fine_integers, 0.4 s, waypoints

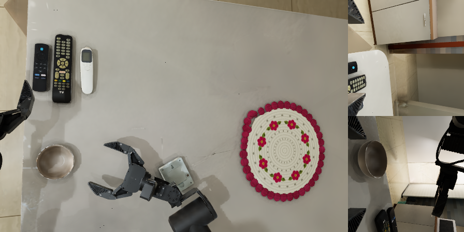R 367 29 74, 37 90 -22, 93 -38 0, 108. L 588 223 176, 95 -14 -29, -15 -99 0, 108. Camera 445 3 853, 6 -27 -96, -2 -96 27
36740,2950,7411,-16851,-11292,-13378,10800,58797,22297,17577,24473,-1855,18184,10800

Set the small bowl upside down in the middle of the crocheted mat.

33874,6334,5837,-15713,-12074,-12749,10800,58797,22297,17577,24473,-1855,18184,10800
